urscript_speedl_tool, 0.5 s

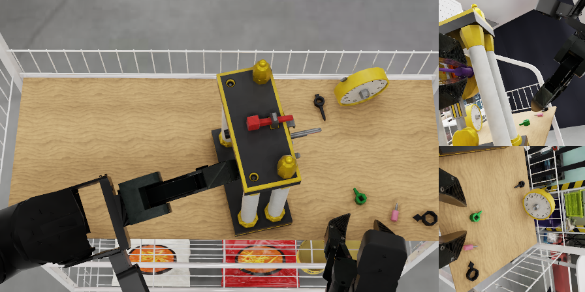R 203 966 247, 19 60 78, 97 1 -24, 34. L 39 861 296, 95 -4 30, -5 96 29, 12. Camera 1025, 0 94 35, 100 0 0

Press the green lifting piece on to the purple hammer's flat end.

speedl(in_tool([0.000, -0.004, 0.022, -0.08, -0.02, 0.03]), a=5) # right
rq_move(160) # right
speedl(in_tool([0.000, 0.000, 0.000, 0.00, 0.00, 0.00]), a=5) # left
rq_move(255) # left
